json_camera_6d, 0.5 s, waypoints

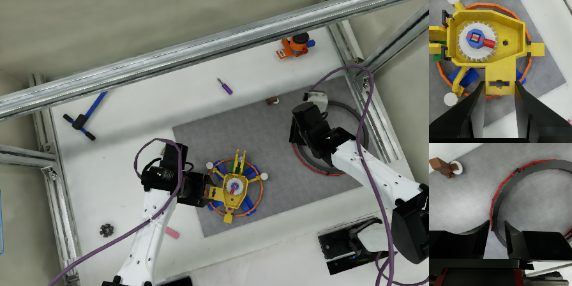R 274 -33 939, 6 -32 95, 100 8 -4, 36. L -16 142 842, 35 24 91, -19 96 -19, 37. Camera 956, 0 -19 -98
{"right": {"position": [0.274, -0.033, 0.939], "rotation": [0.060, -0.944, -0.324, 0.996, 0.076, -0.037], "gripper": 0.036}, "left": {"position": [-0.016, 0.142, 0.842], "rotation": [0.919, 0.107, -0.379, -0.189, 0.964, -0.185], "gripper": 0.037}}

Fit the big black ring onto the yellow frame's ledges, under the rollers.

{"right": {"position": [0.269, -0.036, 0.944], "rotation": [0.058, -0.947, -0.315, 0.997, 0.069, -0.021], "gripper": 0.036}, "left": {"position": [-0.016, 0.142, 0.842], "rotation": [0.919, 0.107, -0.379, -0.189, 0.964, -0.185], "gripper": 0.000}}
